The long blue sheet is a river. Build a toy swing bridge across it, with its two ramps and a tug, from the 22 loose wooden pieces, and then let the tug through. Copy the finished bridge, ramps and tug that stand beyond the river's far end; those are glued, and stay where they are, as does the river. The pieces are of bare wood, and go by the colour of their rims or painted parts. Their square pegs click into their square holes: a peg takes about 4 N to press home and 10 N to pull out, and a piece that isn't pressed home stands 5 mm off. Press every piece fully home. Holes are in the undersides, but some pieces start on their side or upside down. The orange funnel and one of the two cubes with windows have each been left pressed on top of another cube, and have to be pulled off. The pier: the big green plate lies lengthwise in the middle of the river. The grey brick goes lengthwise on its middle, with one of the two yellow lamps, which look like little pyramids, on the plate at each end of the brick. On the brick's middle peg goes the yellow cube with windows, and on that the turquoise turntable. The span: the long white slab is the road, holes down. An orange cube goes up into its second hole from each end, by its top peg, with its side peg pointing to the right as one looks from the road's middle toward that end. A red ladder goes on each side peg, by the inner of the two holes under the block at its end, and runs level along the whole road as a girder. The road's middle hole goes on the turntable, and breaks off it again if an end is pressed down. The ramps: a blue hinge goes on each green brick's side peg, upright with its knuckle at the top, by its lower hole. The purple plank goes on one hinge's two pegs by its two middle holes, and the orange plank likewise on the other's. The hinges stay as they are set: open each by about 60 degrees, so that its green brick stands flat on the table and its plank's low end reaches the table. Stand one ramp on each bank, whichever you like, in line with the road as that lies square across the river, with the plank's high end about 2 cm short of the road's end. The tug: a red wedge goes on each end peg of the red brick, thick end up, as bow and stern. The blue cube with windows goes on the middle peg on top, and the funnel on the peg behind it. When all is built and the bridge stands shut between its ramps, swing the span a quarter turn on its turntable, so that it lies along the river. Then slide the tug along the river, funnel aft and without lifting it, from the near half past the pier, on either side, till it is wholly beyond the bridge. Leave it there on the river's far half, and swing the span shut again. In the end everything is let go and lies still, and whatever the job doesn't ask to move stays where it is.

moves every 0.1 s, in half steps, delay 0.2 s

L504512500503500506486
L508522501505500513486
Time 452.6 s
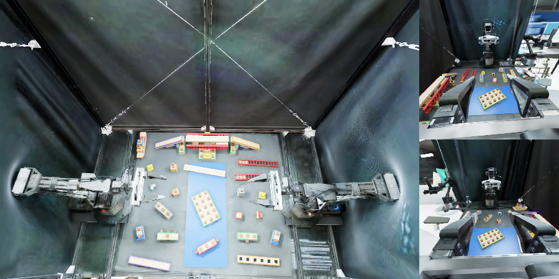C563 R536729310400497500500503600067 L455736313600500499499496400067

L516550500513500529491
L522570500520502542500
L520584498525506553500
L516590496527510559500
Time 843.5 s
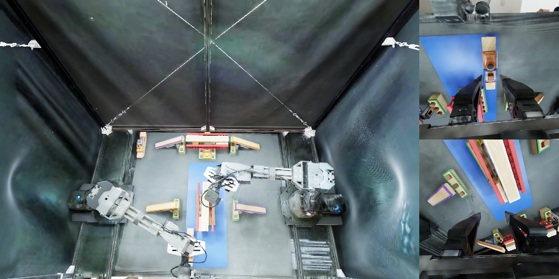C563 R510768326496600501413496549049 L476790264501600499400501501023

L502498500500500500488
L500500500500500500488
L500498498500500500488
L499500514
L495500528
L493500552
L495502572
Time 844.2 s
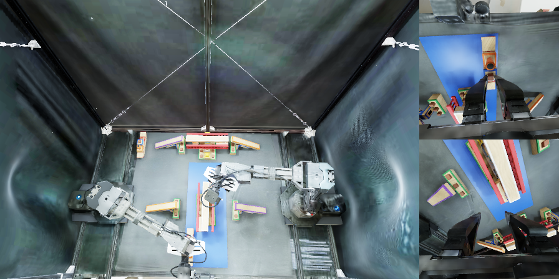C563 R510768326496600501413496549049 L476790265501600499400501502013

L498502582
L500500584
L500502584
L500502584
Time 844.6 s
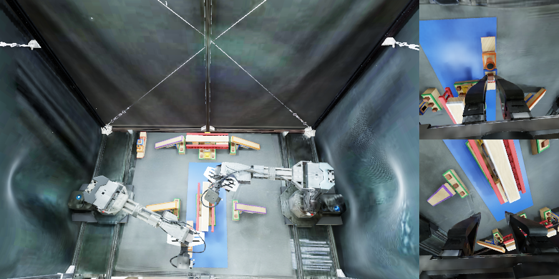C563 R510768326496600501413496549049 L475790276500600498400501501013

L502500583
L500500582
L500502582
L498502582
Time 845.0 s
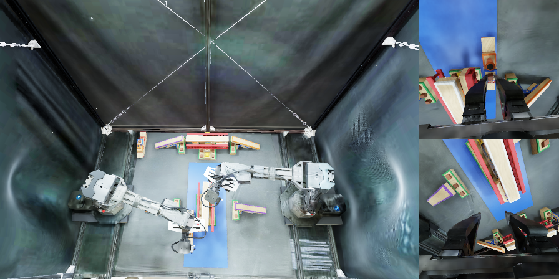C563 R510768326496600501413496549049 L476790288501600498400501501013

L498502582
L498502582
L498502580502500502490
L498502580
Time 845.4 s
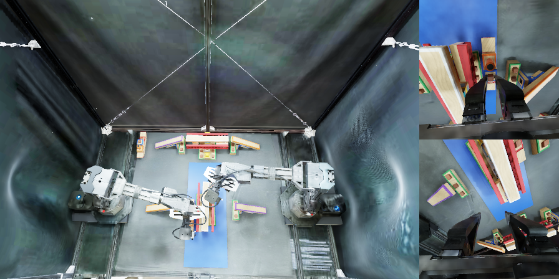C563 R510768326496600501413496549049 L476790303501600498400501501013

L496500580
L495502576
L495502576
L497502578
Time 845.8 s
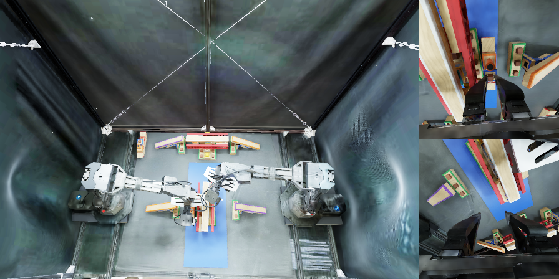C563 R510768326496600501413496549049 L477790314500600498400500501013

L497502576
L497502576
L499502574
L501502574
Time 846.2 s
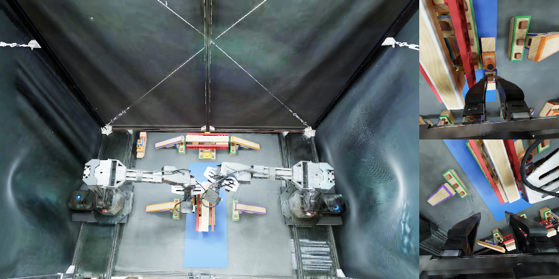C563 R510768326496600501413496549049 L476790327500600498400500501013

L505502577
L507502579
L507502571
L508502563
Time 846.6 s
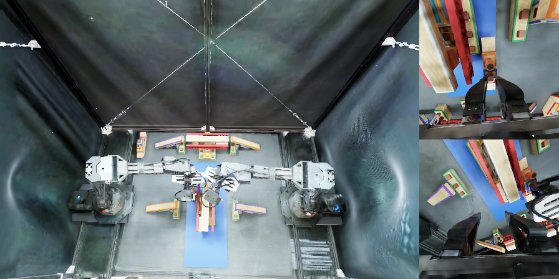C563 R510768326496600501413496549049 L476790341500600498400500501013

L507502553
L506502547
L503500530
L502502516
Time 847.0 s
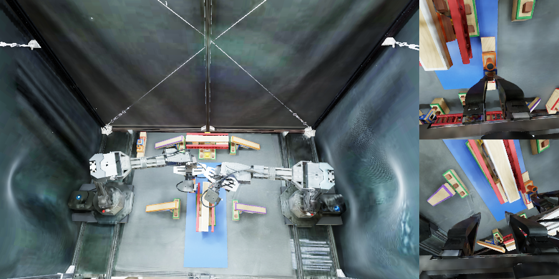C563 R510768326496600501413496549049 L477790348500600498400500501013

L501502506
L502502504
L504502504
L504502504
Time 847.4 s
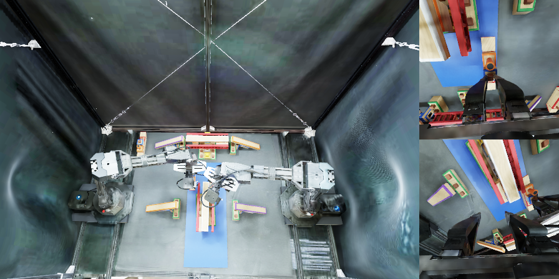C563 R510768326496600501413496549049 L477790350500600498400500501013

L502502504
L502502504
hold
hold
hold
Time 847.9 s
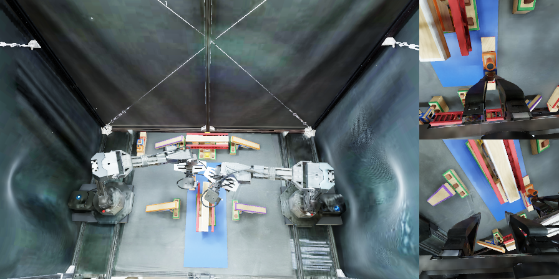C563 R510768326496600501413496549049 L477790350500600498400500501013

L500500502502500500515
L500502502502500500515
L498502502502500500513
L500498496
L501498494
L498500496
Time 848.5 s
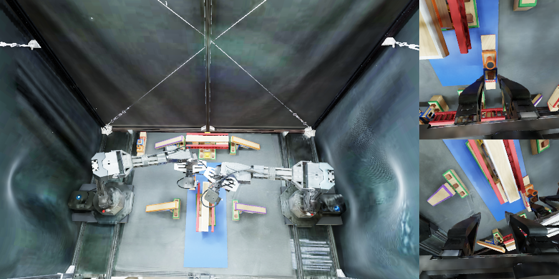C563 R510768326496600501413496549049 L477790351500600499400500501027

L498500496
L499498494
L500496496
L499500494
L498500496
R491496489500494500500 L494482495
R482494480500486498500 L490466495
R454490453500468496500 L467438505500492498500
R432488429500452496500 L447416513503486494500
R426488409500442496500 L418420520505478490500
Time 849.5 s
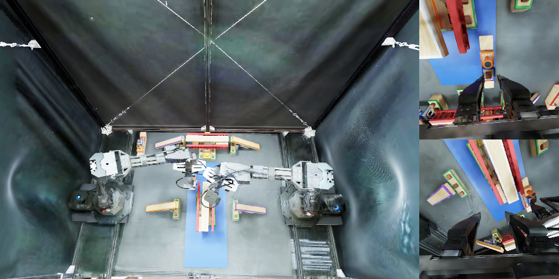C563 R506767323497600501408497539049 L474784350500600500400500500027

R429488403499440494500 L395438526505472488500
R447510423500454496500 L403460523505474488500
R463530440500468496500 L420474518505478490500
R479534466500482500500 L447486513503486494500
